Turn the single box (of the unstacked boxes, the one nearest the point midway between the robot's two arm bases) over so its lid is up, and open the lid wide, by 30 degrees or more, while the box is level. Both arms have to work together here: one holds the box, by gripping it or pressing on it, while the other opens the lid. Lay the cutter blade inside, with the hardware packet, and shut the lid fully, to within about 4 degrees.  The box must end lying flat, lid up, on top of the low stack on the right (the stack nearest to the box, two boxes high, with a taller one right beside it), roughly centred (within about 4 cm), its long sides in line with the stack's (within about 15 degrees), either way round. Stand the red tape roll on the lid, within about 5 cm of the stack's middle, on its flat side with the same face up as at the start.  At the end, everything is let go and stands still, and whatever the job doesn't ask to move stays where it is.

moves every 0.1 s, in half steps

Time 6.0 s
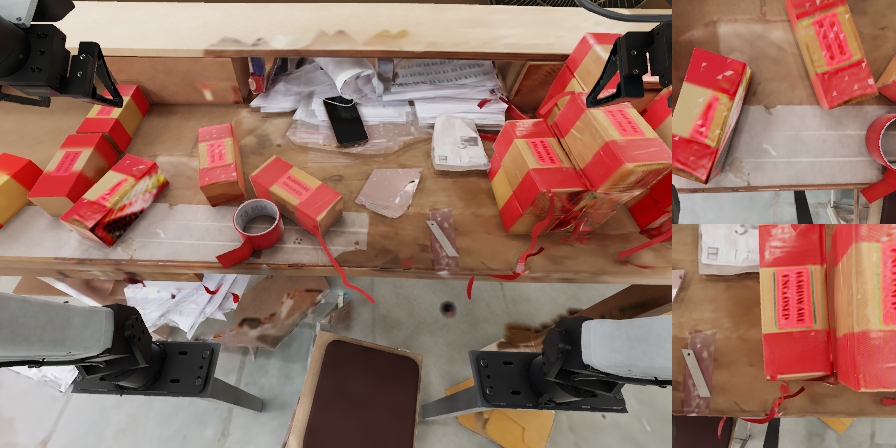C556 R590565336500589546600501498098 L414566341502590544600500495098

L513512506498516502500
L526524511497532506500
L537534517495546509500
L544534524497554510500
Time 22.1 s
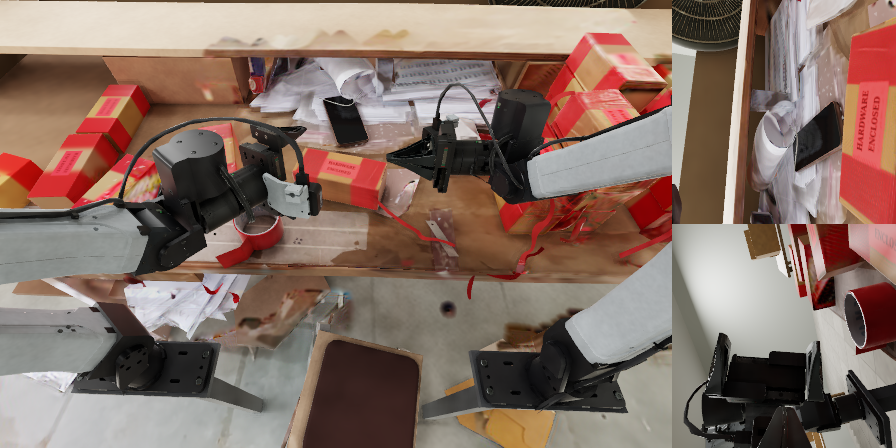C556 R520598346401510513507598480000 L485596343564524573502594466097

R501538478547494487500 L490494475463500509500
R500544474551494487500 L505478481460500505500
R498544474553494487500 L512486484455502508500
R496546474554494484500 L512500482451502511500
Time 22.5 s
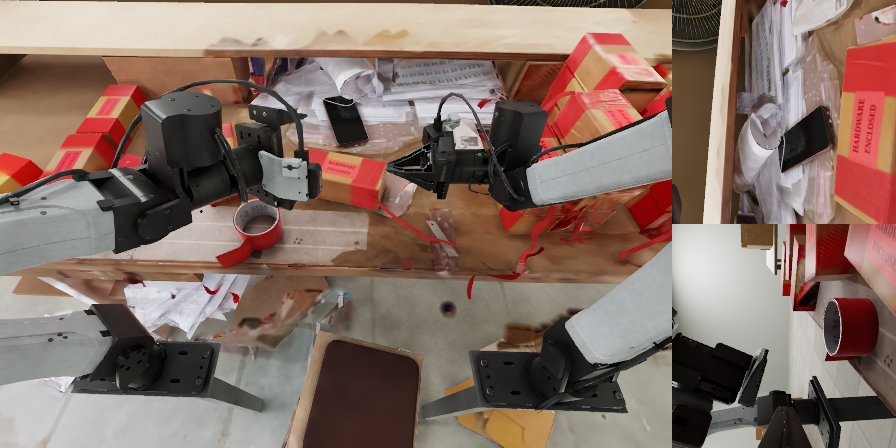C556 R520602343401512512512599506000 L487588342565535568500589454097

R497546476554494484500 L513506478449502511500
R497546480556496484500 L515508476449502511500
R499550480554496484500 L513510476449502509500
R499550478554496484500 L513508476451502509500
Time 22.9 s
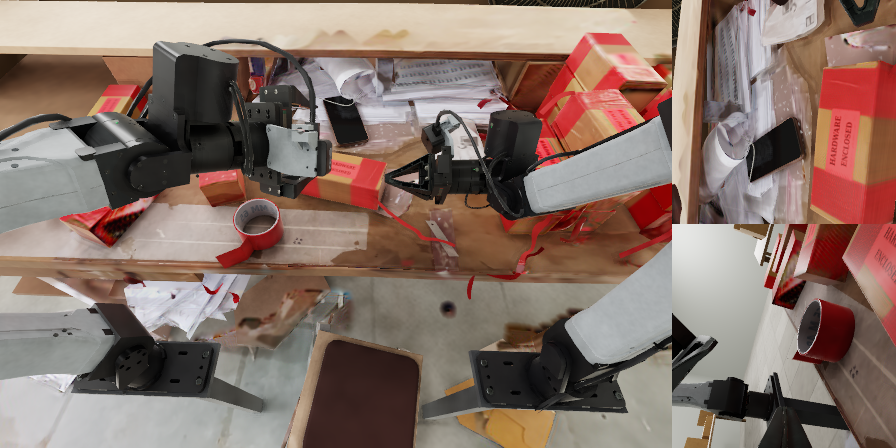C556 R519605340402514512517592534000 L490585341565550557495578437097

R499550480554496484500 L513512474453504509500
R499548480556496484500 L513516474453504509500
R500548482558498484500 L513524474453504509500
R497546480558498484500 L515526476453502509500
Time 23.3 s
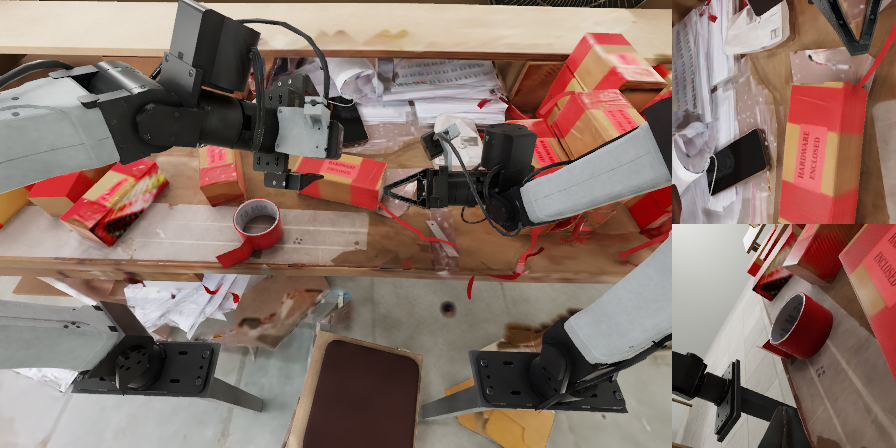C556 R519610337402516513521578558000 L494585339564562544490564424097

R497546480558496484500 L515534476454502506500
R500544482559496486500 L515538476454502506500
R500544484559496486500 L513548474454502506500
R501544482559496486500 L515552476456502506500
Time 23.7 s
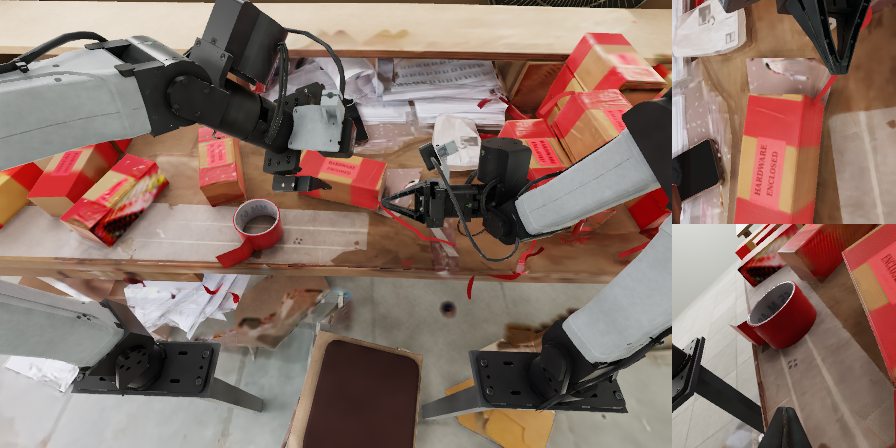C556 R519615335403518514522558579000 L497590337563572529486547413097

R500542482558496484500 L517558477456504506500
R500538482561496486500 L517560477456504506500
R499540480558498484500 L519560479458504504500
R501542480558498484500 L517560479458502504500
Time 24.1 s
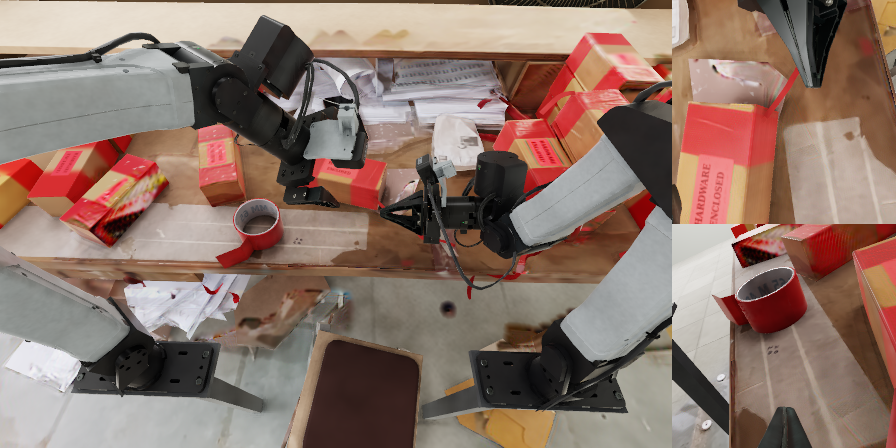C556 R518620332403520516521532592000 L501600335561579512482528406097

R501538482559498486500 L515558480458502504500
R502534486555498486500 L516550484462502503500
R502528488543498488500 L510538486468500502500
R501528492529500492500 L506528487474500502500
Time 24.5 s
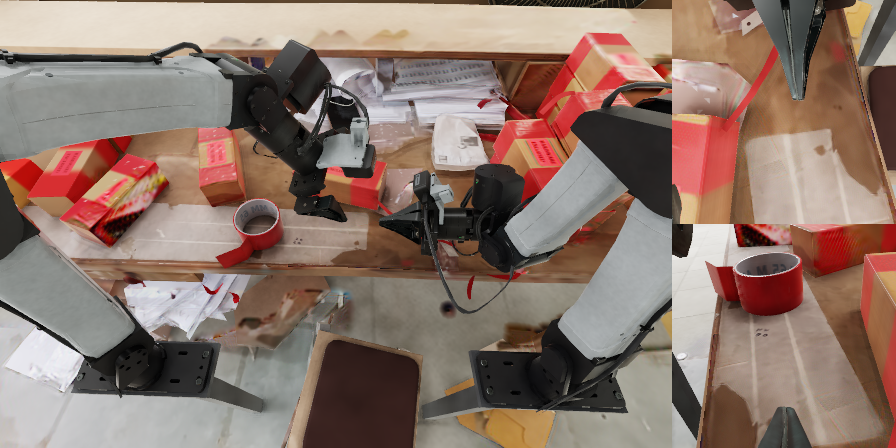C556 R518623330404520518519506598000 L504608333559581498479513403097

R501534494515502494500 L502520488478498501500
R503540494503504495500 L501518490482498502500
R503536492 L501518492482498502500
R503530492 L499518492484498502500
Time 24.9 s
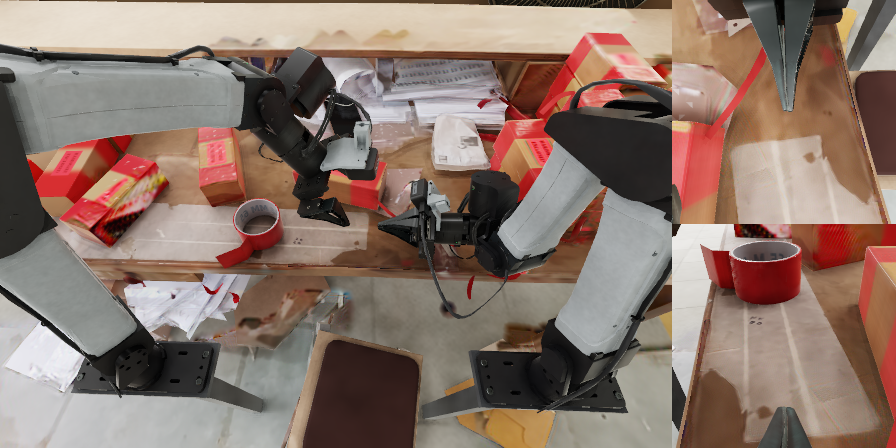C556 R518627330404521518519501598000 L505610333559580493478507403097

R503528492 L499516492484498502500
R503528492 L499516492484498504500
R503528492 L499516492484498504500
R503522492 L497512494486498504500
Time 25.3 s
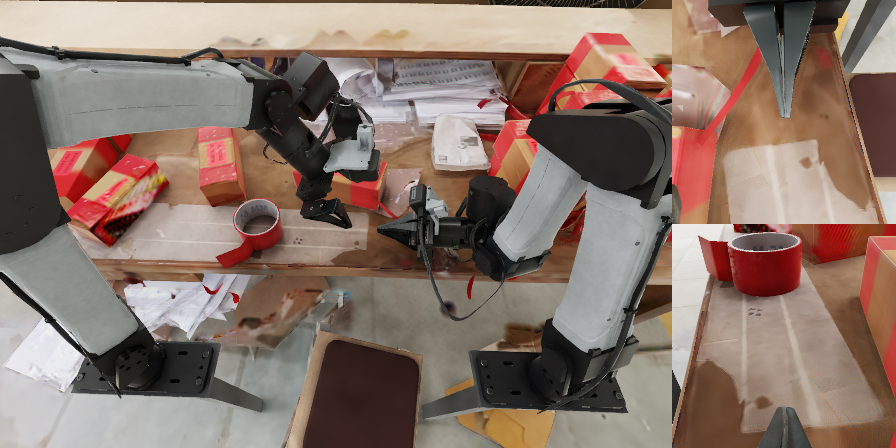C556 R518630330404520519519501598000 L506612333559580490478504403097

R503516492 L493510493488498504500
R503512494 L493506493490498501500
R503512492 L493506493490496501500
R503514492495502497500 L493506495492496503500
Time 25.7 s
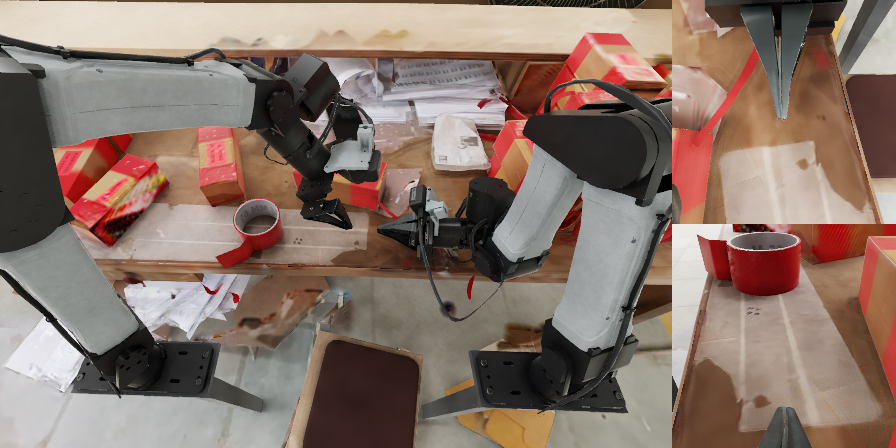C556 R518630330404520519519500598000 L506612332559580488478502403097

R503514492495502497500 L493506495492496503500
R503510494 L493506495492498503500
R501508496 L493506495494498503500
L495504497
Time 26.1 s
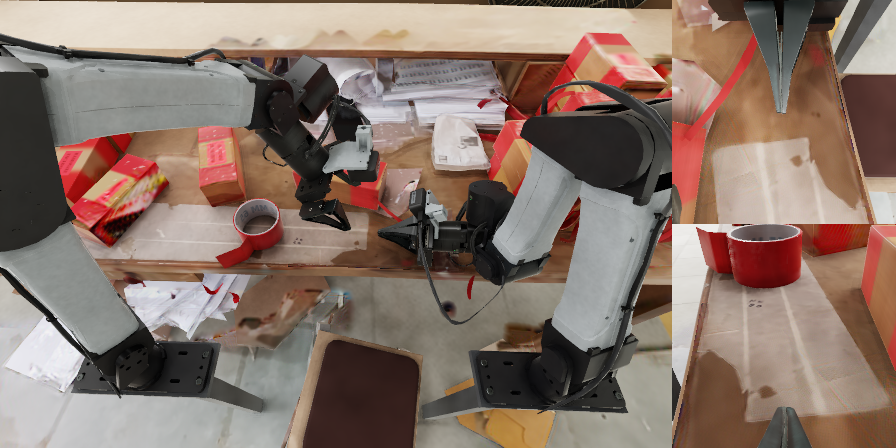C556 R518632329404522520520501598000 L505613332558580487479499402097

hold
hold
hold
hold
R502490502492502503540 L491500519501502504500
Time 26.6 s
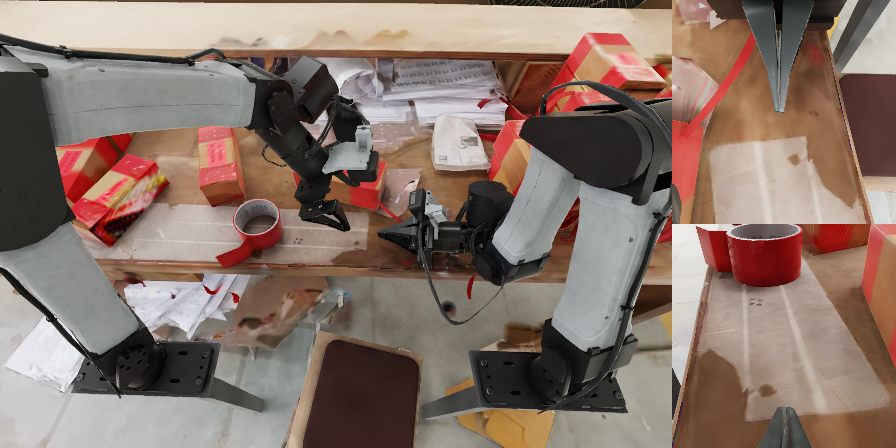C556 R518632329404522520520501598007 L505613332557581486479498402097

R506478503485502506540 L479500541503504508500
R509466505477504509540 L467498565504506512500
R511454507471504512540 L458500573506510515500
R513448506468504515540 L451502571507512519500
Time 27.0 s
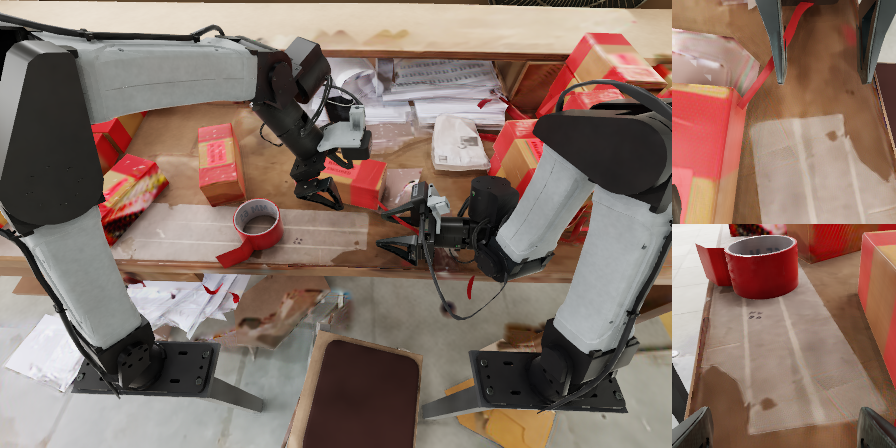C556 R519628330404520520522508597072 L502611343555582488480499402097

R512464502471504512534 L461506542504512518500
R510466501469502512517 L457510540505512522500
R512464500467502513507 L452510545503512524500
R515456504465504513500 L450508561505512523500
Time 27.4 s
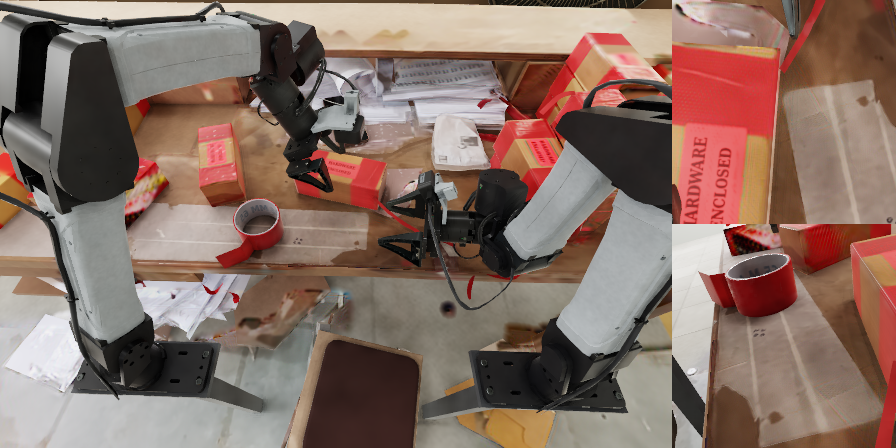C556 R520624331404518520524521595097 L498611353550586488477500403097

R513460504473502512500 L452510547505510522500
R510466503473502510500 L454512533503510522500
R508472501475502510500 L461512522501510520500
R508470503479502509500 L465510525500510518500
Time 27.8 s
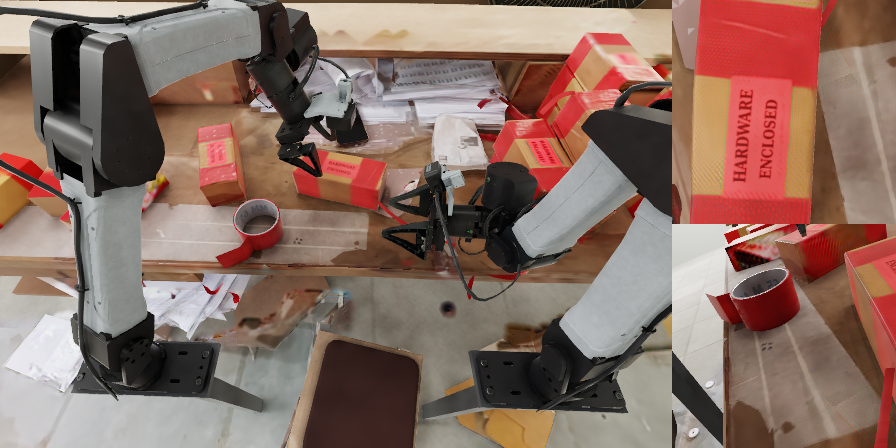C556 R521620331403517520525532591097 L493610360544589488474500403097

R509468505483502508500 L467512525500508516500
R509472505485500508500 L468512519500508516500
R507474505487500508500 L471510512500508514500
R507476505489500506500 L475508510500506514500
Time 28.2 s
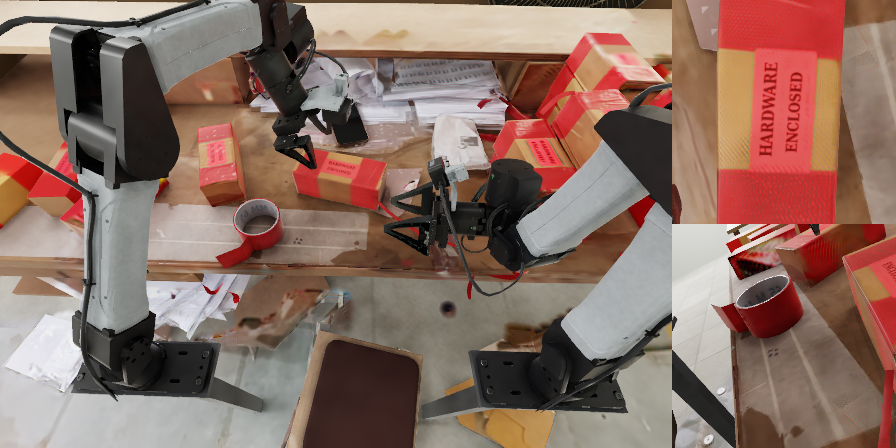C556 R522618331403516520525539589097 L491611365541590488473500404097

R505474505491500505500 L475510510502506512500
R507472507493500507500 L477510511502506512500
R505472507493500507500 L477512511500506512500
R505476509495500505500 L481510509500504512500
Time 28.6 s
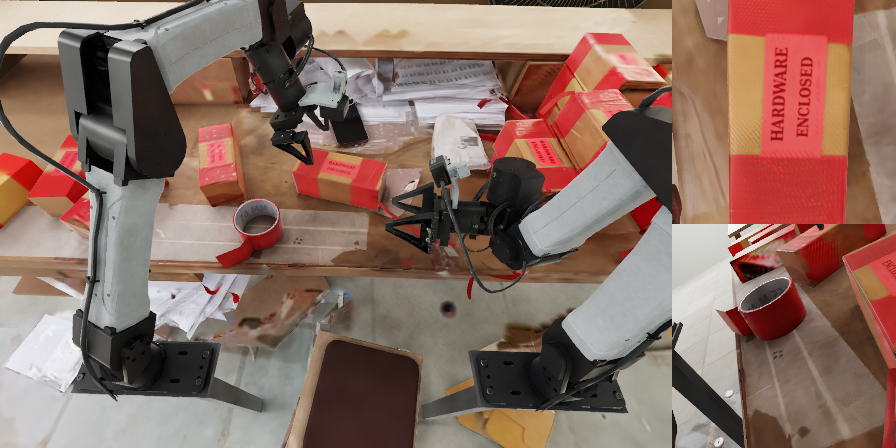C556 R522617331403516520525543587097 L489610367539591489472501404097

R505478507 L482512502499504510500
R505478507 L483512496499504510500
R505480507 L485510496499504508500
R503478510 L488510498501504508500
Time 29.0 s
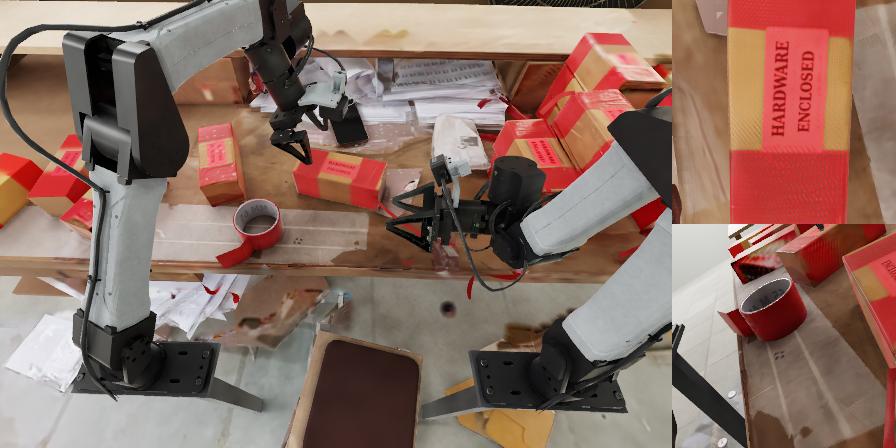C556 R522616331403515520525544586097 L489611367538592488471500404097

R503482508 L488510498501504508500
R501488504 L490508499501502506500
L492508497
L494506497
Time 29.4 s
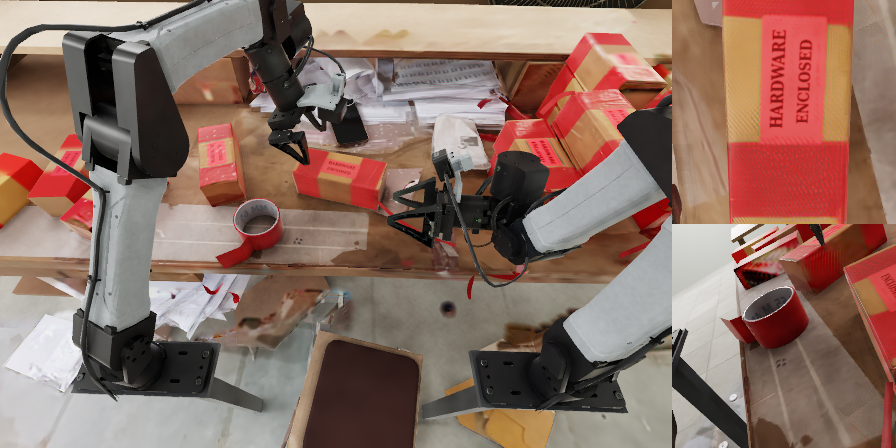C556 R522614332403514519524544587097 L488611368536593489470500405097

L495506497
hold
hold
hold
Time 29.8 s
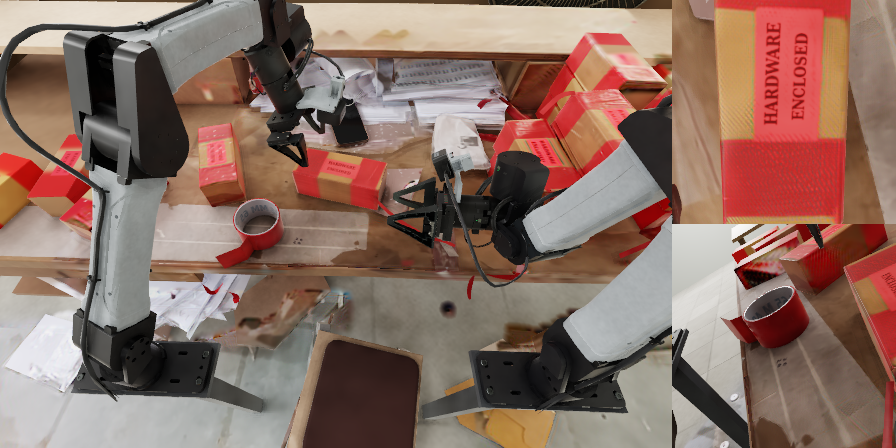C556 R522614332403514519524544586097 L487612367535593488470499405097

hold
L502496502
L502496502
L502496502
L502496502
L502496502
L502496502
L502496502
L502496502
L502496502
L502496502
L502496502
L508526501500502500500
L514550502500504500500
L516568498500506500500
L514560498
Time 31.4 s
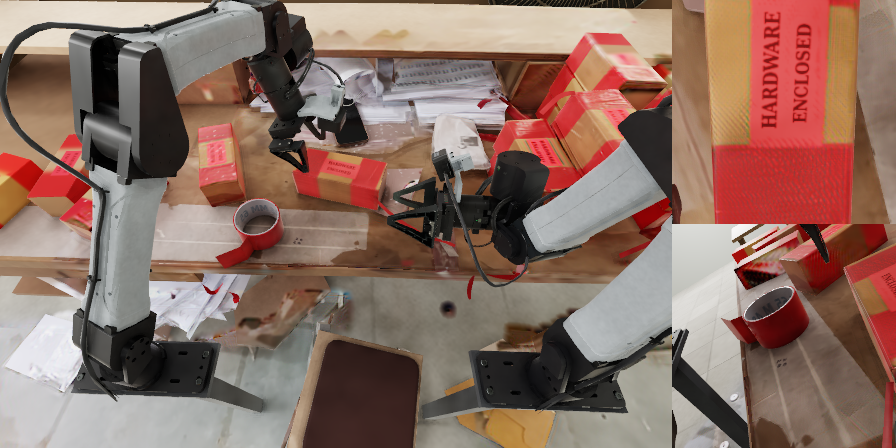C556 R522614332403514519524544586097 L487617367535593487470498405097

L514556500
L516550500
L516552496
L515550492
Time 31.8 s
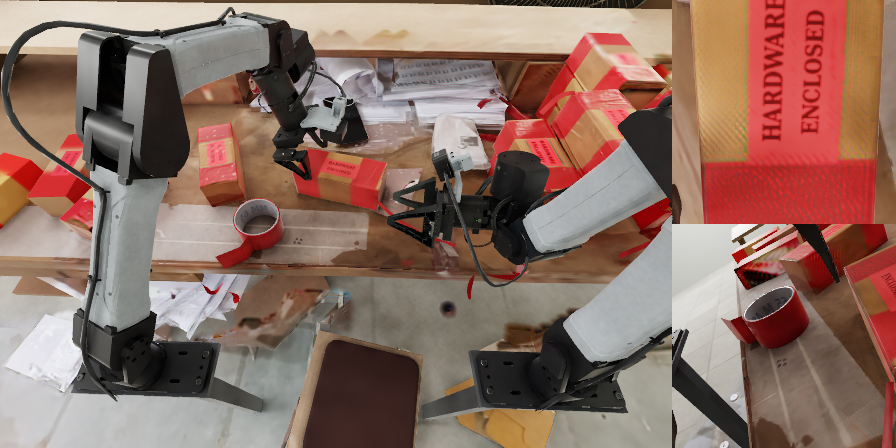C556 R522614332403514519524544586097 L488622368535593488469500405097

L513544494
L511542492
L509542493
L509542491496504503500
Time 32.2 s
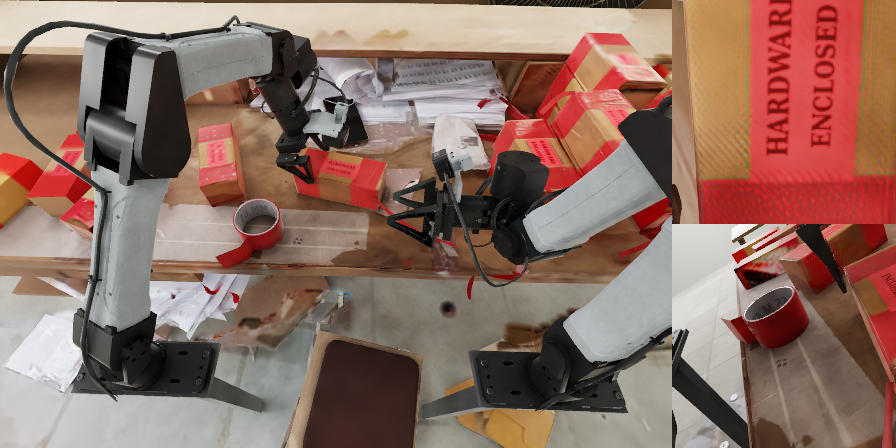C556 R522614332403514519524544586097 L489625368536593489469501405097

L509544489494504503500
L509538489494504503500
L506532487494502503500
L506526487
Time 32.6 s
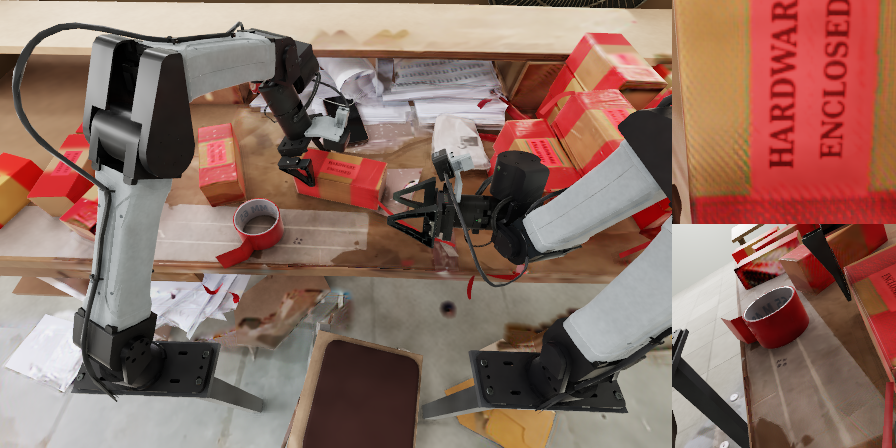C556 R522614332403514519524544586097 L489628368536593489469501405097

L506524487
L506522487
L504522485494502503500
L502520488
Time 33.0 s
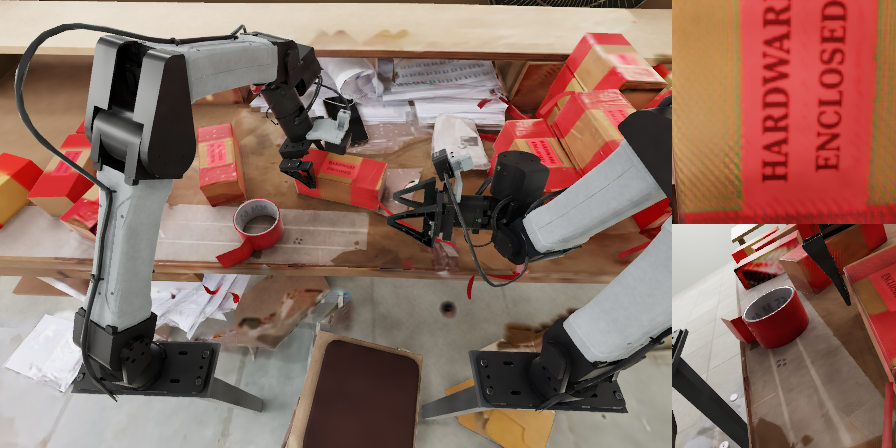C556 R522614332403514519524544586097 L490629368535593488468500405097

L501516492496502501460
L500508498498500500460
L500500500500500500460
L500500500500500500460
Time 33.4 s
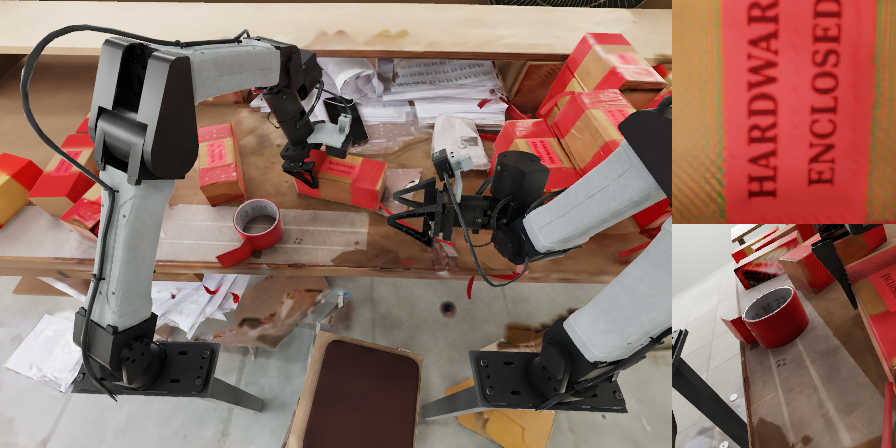C556 R522614332403514519524544586097 L490631367535593487468498405078

L500500500500500500460
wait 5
R500498502496502503500 L500492500
R503496504491502505500 L500486500
R503492506483504508500 L500478500
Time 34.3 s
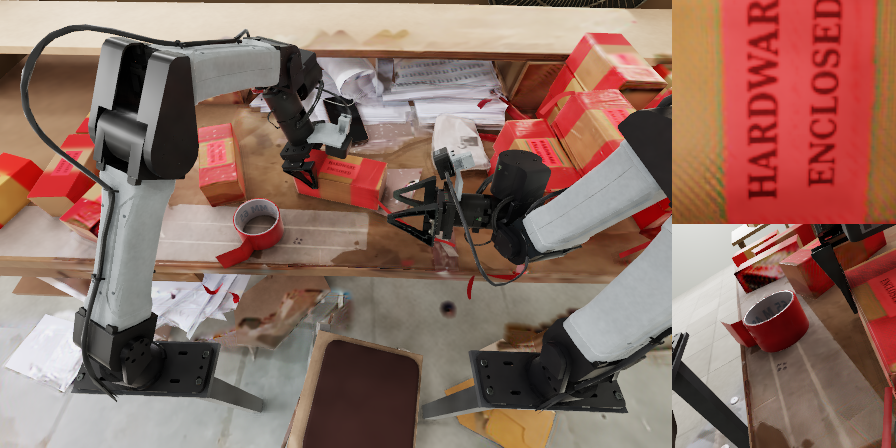C556 R522613333403513520524545586097 L490631367535593487468498405078

R505492507473504510500 L500470502
R505492507467504511500 L501446504
R505492507463504513500 L501426504
R503490506463504513500 L500416502517502492490
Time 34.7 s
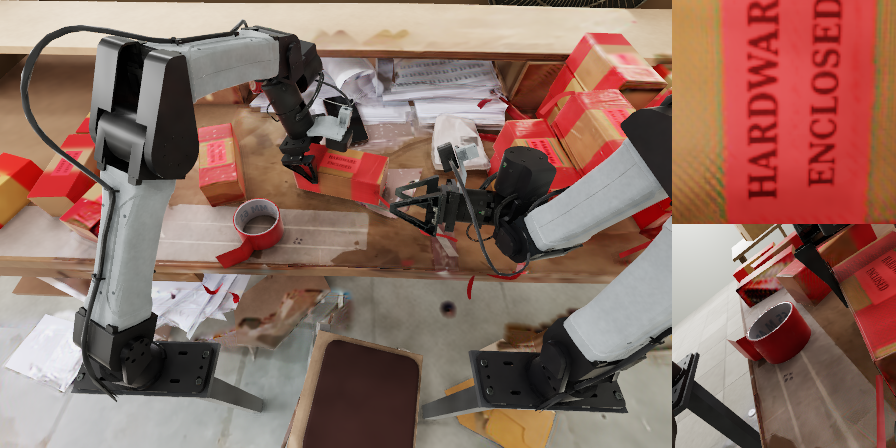C556 R523611335403511522524557578097 L490626367535593487468499405078

R503488506463504513500 L499416496530504486490
R503490506463502513500 L497424492544506480490
R505490507463504513500 L507410507559506472490
R505488507464504515500 L518408526570508466490
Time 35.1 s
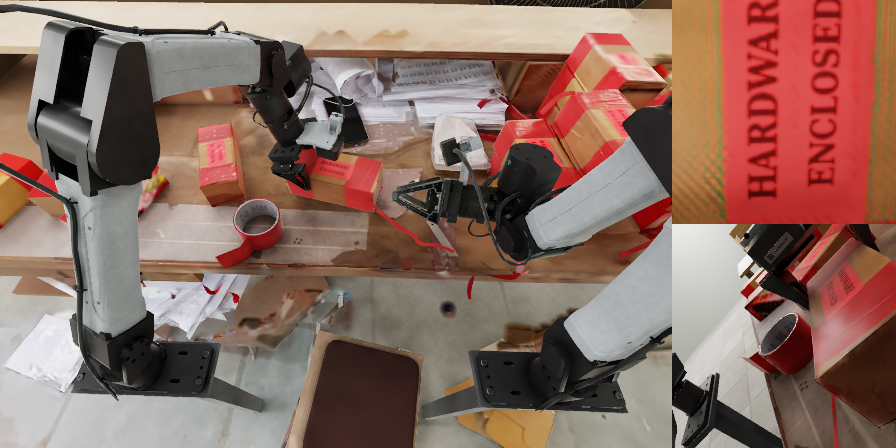C556 R524609336403509524523569569097 L487624361537593492467505406078

R505488505464502515500 L523412535574508464490
R503488508464502515500 L524420539574510464490
R503490508461502513500 L524420541574510464490
R503492508461502513500 L526414543576510463490
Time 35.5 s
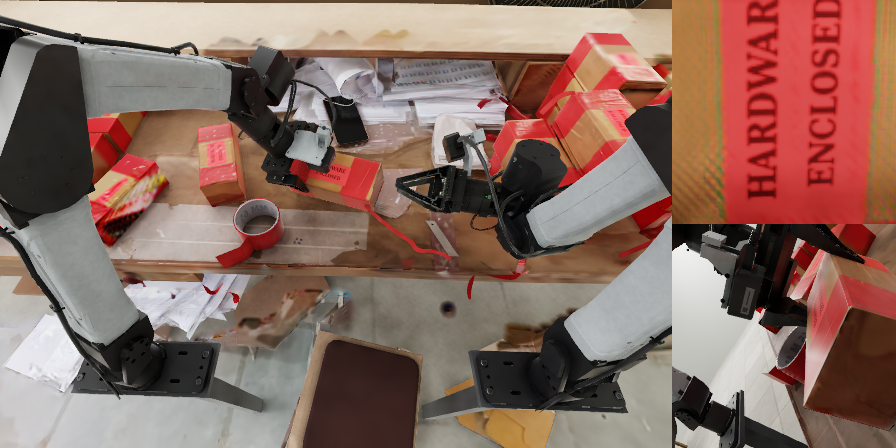C556 R525606338403505526519582554097 L486621359548586515466534412078

R505494507461504513500 L526404543577508461490
R505490507463504513500 L526398543579508461490
R503488510464504515500 L528392543579508459490
R503486510466504515500 L528390543581510458490
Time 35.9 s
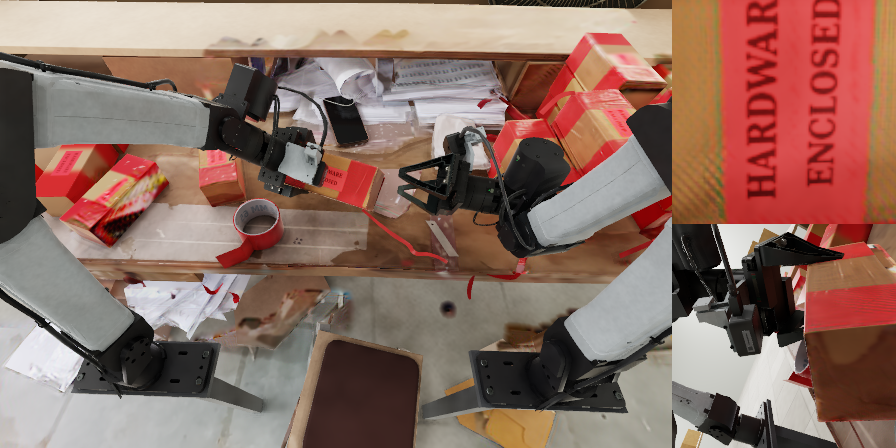C556 R525604339404504527514591539097 L486620358558575533468558425078

R506484511466506515500 L528386541581510458490
R506486511465506513500 L527382537581512457490
R506486513465506513500 L527374535583512456490
R504482516467508513500 L527368533585512456490
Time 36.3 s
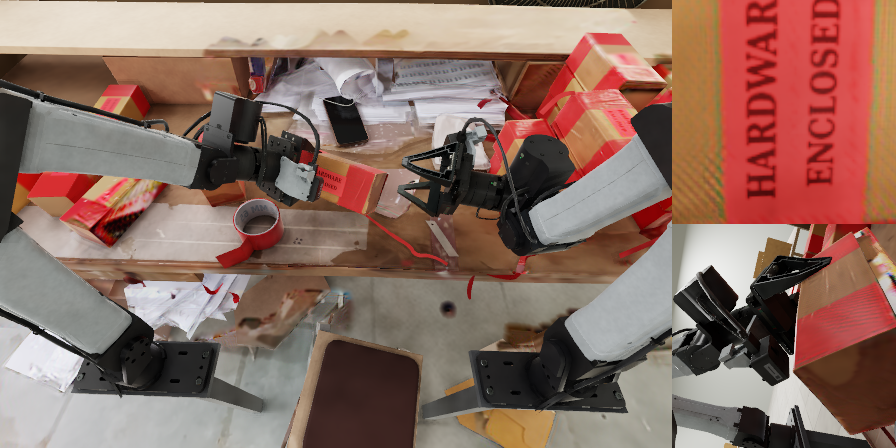C556 R526602340404502528510596525097 L487619358566560544472575440078

R504484518465508513500 L522364531587510456490
R502484518465508513500 L518360530587510456490
R499486518463508513500 L514360528587508456490
R492492517471506510500 L512370527577508461490
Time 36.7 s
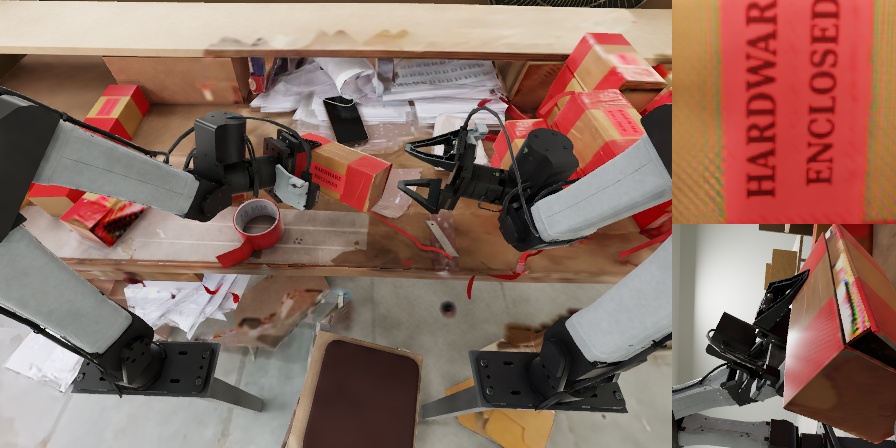C556 R526599342405500531503600509097 L489614359576535555483592465078

R486498516477506507500 L509384523566506467490
R482502513482504504500 L507390519557504472490
R477504511486502502500 L504396516551502475490
R479506511488502502500 L502406512547502475490
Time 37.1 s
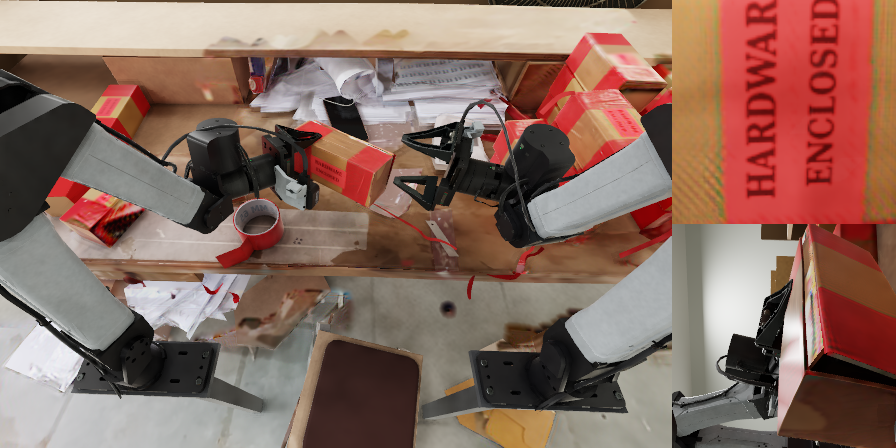C556 R524597344405500533501600503097 L490609360579521557489597479078

R479508511488502502500 L499414510543502478490
R483510508490502501500 L497420510540500480490
R487514506490502499500 L497422510534500483490
R491516505492502499500 L497422510530498484490
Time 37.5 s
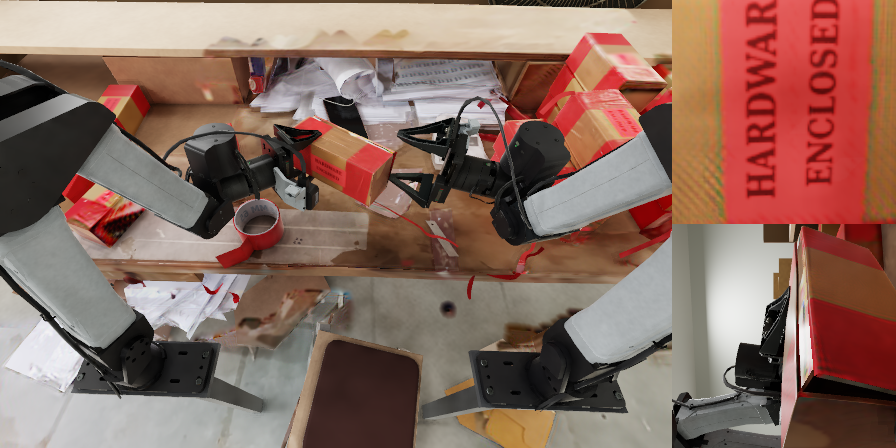C556 R523596345406499534499600501097 L490607360581513557493599487078

R492518503492500499500 L497428508528500486490
R492516503492500499500 L497432508526500486490
R492516503494500497500 L499438508522500487490
R494516503494500497500 L499448506519498489490
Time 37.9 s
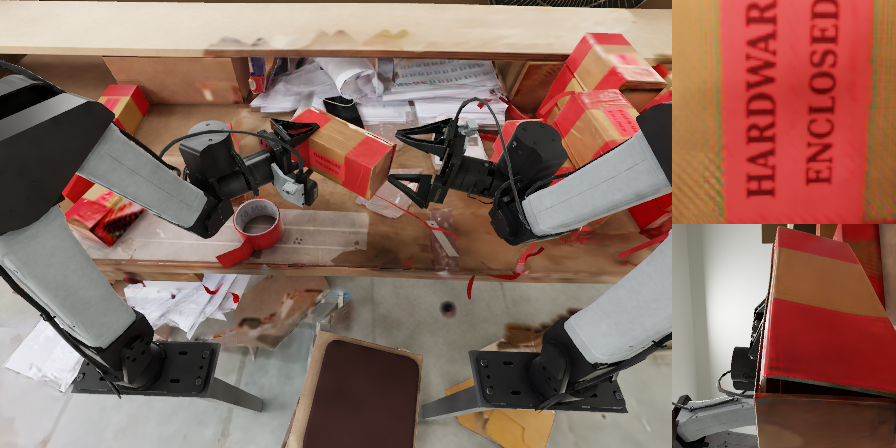C556 R522597346406500534499600499097 L490603360581507558496600493078

R496514503 L501460504513498492490
R498510500 L501468504509500495490
R500506500 L501478504505500495490
R500500498 L501482504
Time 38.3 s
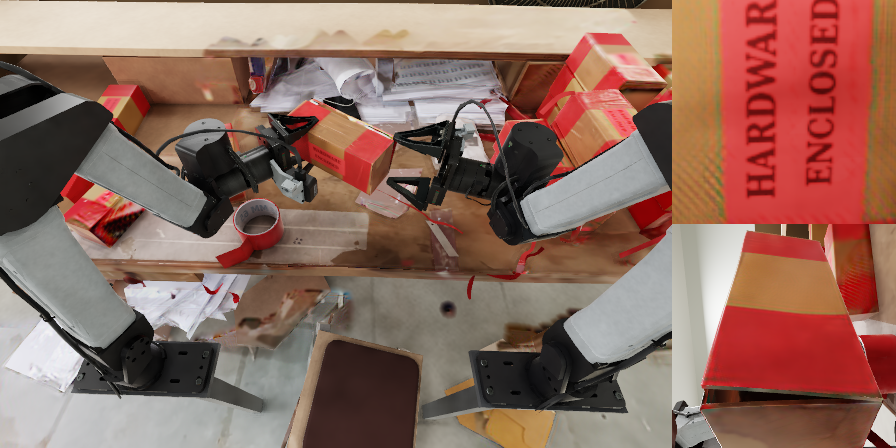C556 R522599346406502534500600496097 L490600361581502558499600498078

L501490504
L500496502
L498500502
hold
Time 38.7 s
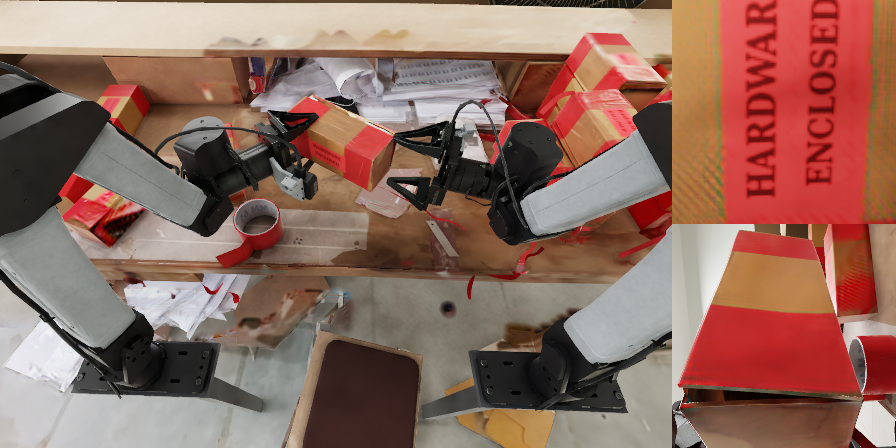C556 R522599346406502534501600497097 L490598361581501558500600499078

hold
R495496495502504502500
R491494491502508502500
R480490487504514501500
R475488483504518501500
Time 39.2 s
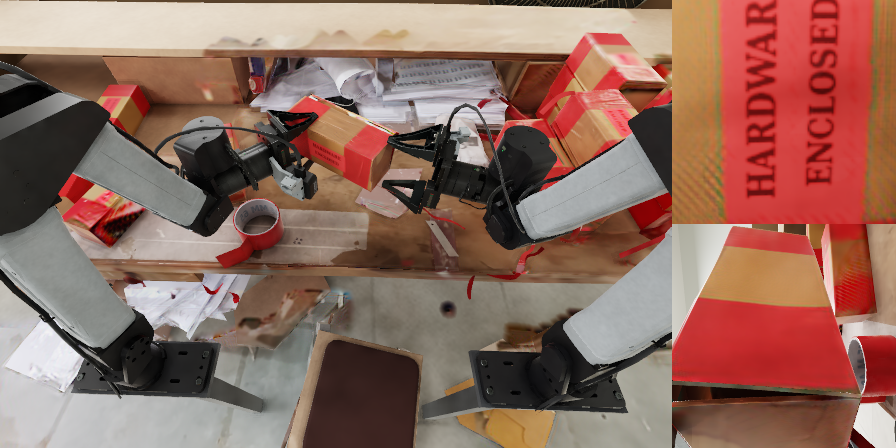C556 R520600345407502535501600496097 L490598361581501558500600499078

R475482493506516501500
R481484507506514501500
R488490516502512502500
R494492515502508502500
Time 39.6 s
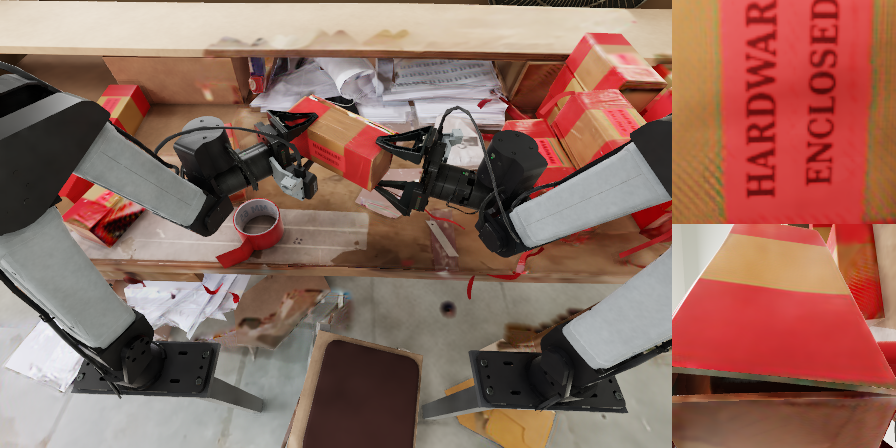C556 R515598343408502540501600498097 L490598361581501558500600499078

R492492513502506502500
R490496514
R486500512
R484500514
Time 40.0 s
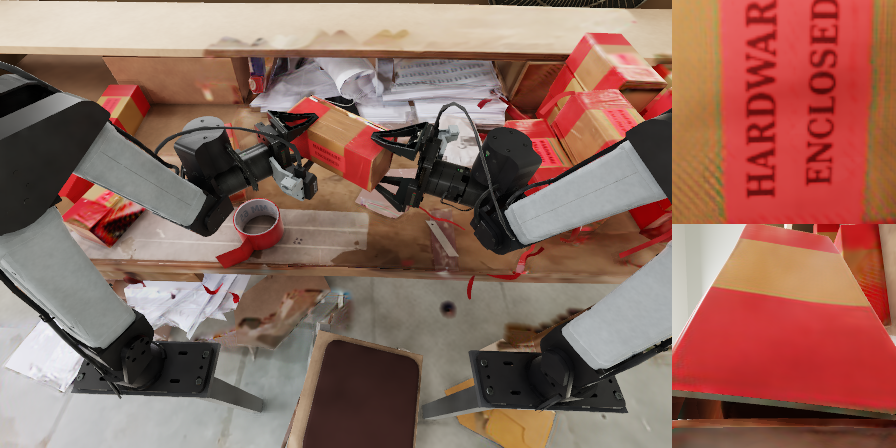C556 R513597345409501541501600500097 L490599361581501558500600498078

R488502512
R493502509
R499502506
R501502506
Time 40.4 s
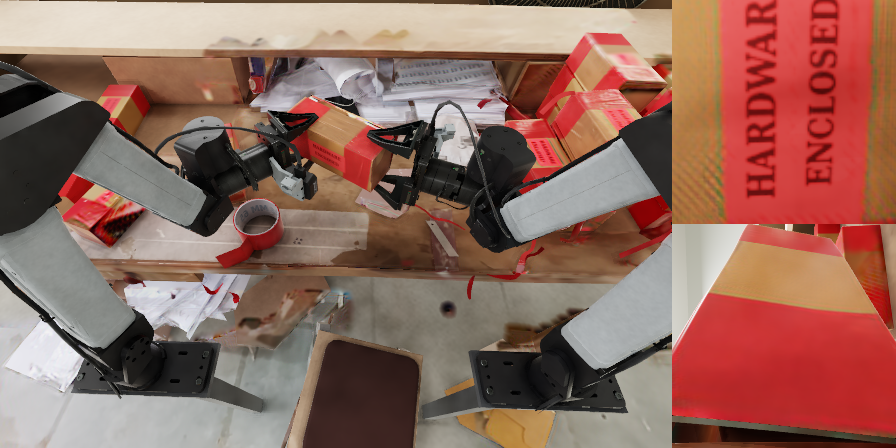C556 R511597346409501541501600500097 L490599361581501558500600498078

R501502504
R501502504498502500460
R500502502498500500460
R498498500500500500460
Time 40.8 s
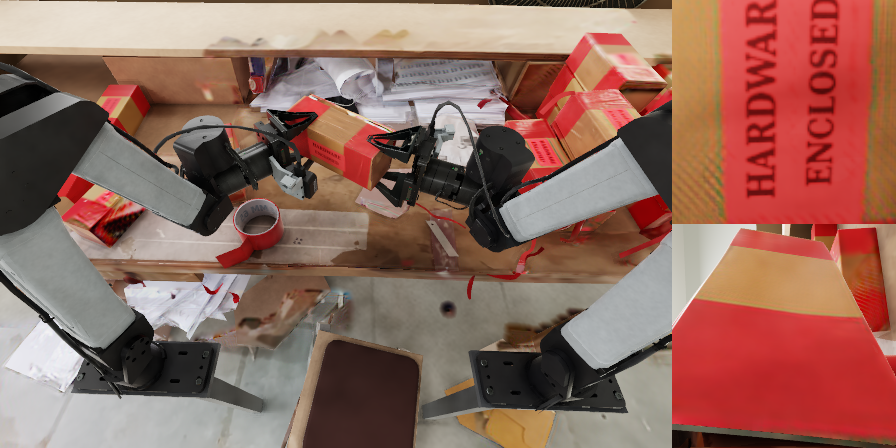C556 R511598346409501542501600499078 L490598361581501558500600498078

R500498500500500502460 L502504500
R500498500500500500460 L502504500
R500498500500500500460 L502504500
L502504498
L502504498
L502504498
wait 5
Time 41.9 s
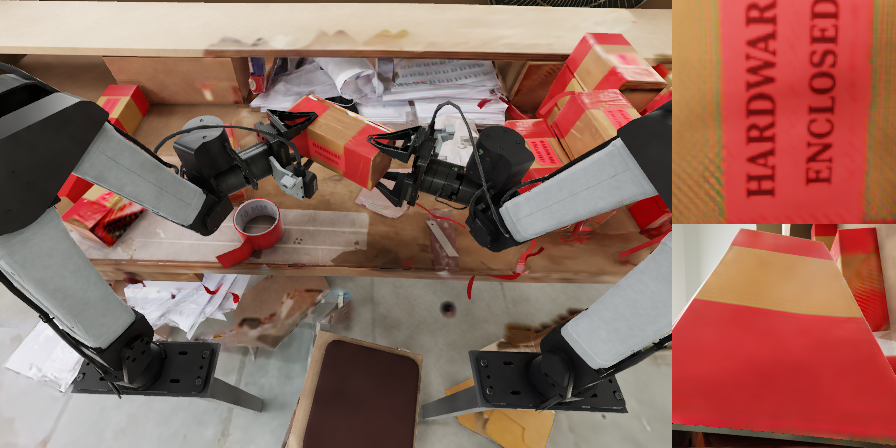C556 R511598346409501542501600499078 L490598361581501558500600498078

L500504500500500502520
L500504500500500502520
L500504500500500502518
R500488500506500503490
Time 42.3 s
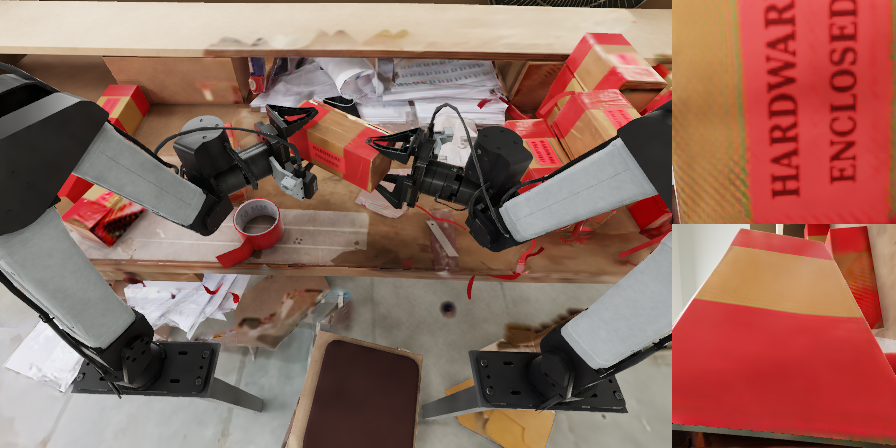C556 R511599346409504542502600496078 L490598361581501558499600500097

R500488500506500503490
R500488500506500503490
R500488500506500503490 L482504486
R500488500506500503490 L462504473
R501494496514498498490 L441504456494500499500
R503504492522496495490 L432500443492500499500
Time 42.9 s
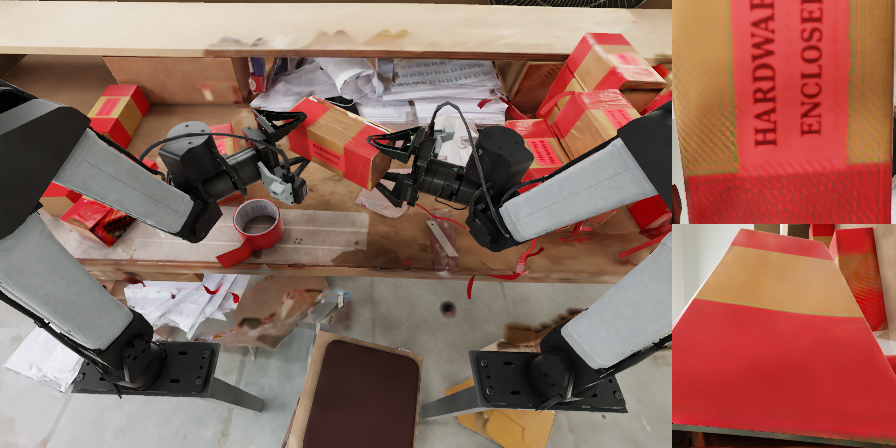C556 R511598346409502542502600499078 L483598358580502560499600499097

R505514489529492490490 L431498437492504499500
R505518489523494489490 L457504451492506499500
R505526481530490484490 L471506453472506504500
R509532477538490481490 L481504452453506509500
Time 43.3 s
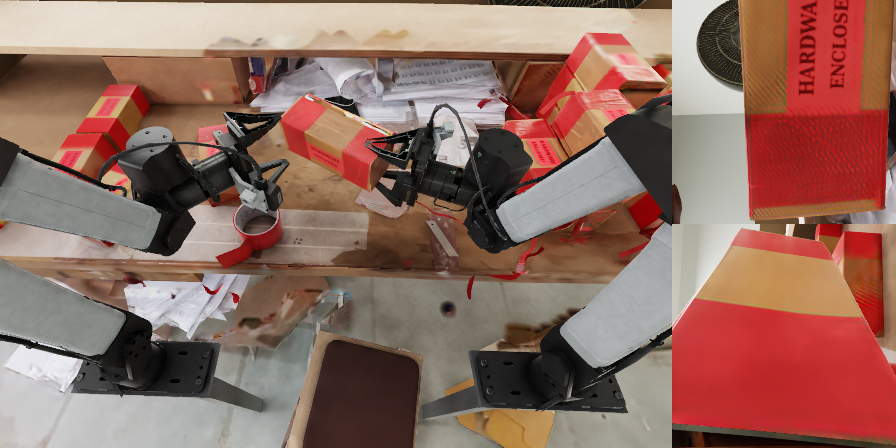C556 R511598345408500540506599513078 L475593351580501561499600500097

R512540472547486475490 L487496453441504512500
R515548474551486473490 L497506464429502514500
R517544473553486474490 L509532479418500517500
R514542470555484474490 L511550478410498521500
